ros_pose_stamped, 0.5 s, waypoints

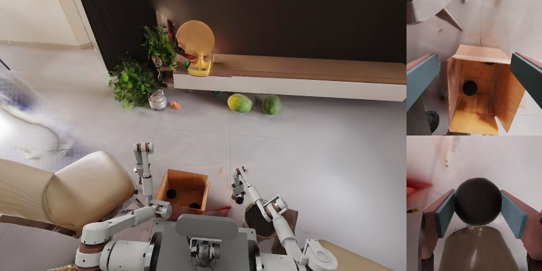R 529 -264 60, -19 -24 -95, 45 -88 13, 50. L 458 379 412, -1 3 -100, 100 2 0, 78. Camera -102 10 1478, 67 3 -74, 7 -100 3
right_pose: {position: {x: 0.5291, y: -0.2639, z: 0.0597}, orientation: {x: 0.963, y: 0.223, z: -0.119, w: 0.095}}
right_gripper: {position: 0.0502}
left_pose: {position: {x: 0.4577, y: 0.3795, z: 0.4117}, orientation: {x: -0.700, y: -0.714, z: -0.009, w: 0.012}}
left_gripper: {position: 0.0781}

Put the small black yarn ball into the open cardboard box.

right_pose: {position: {x: 0.5254, y: -0.1445, z: 0.2232}, orientation: {x: 0.952, y: 0.264, z: -0.100, w: -0.121}}
right_gripper: {position: 0.0079}
left_pose: {position: {x: 0.4564, y: 0.3777, z: 0.4117}, orientation: {x: -0.700, y: -0.714, z: -0.008, w: 0.012}}
